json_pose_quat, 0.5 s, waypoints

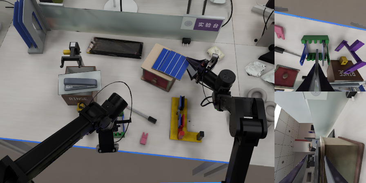R 555 -217 118, 72 69 0, -1 1 -100, 40. L 276 110 117, 22 0 -97, -7 100 -1, 6. Camera 1 0 953, 44 0 -90, -1 -100 -1
{"right": {"position": [0.555, -0.217, 0.118], "rotation": [0.653, -0.649, 0.281, -0.271], "gripper": 0.040}, "left": {"position": [0.276, 0.110, 0.117], "rotation": [0.113, -0.034, 0.993, -0.002], "gripper": 0.006}}

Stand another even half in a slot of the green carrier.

{"left": {"position": [0.273, 0.112, 0.099], "rotation": [0.109, -0.028, 0.994, 0.006], "gripper": 0.000}}
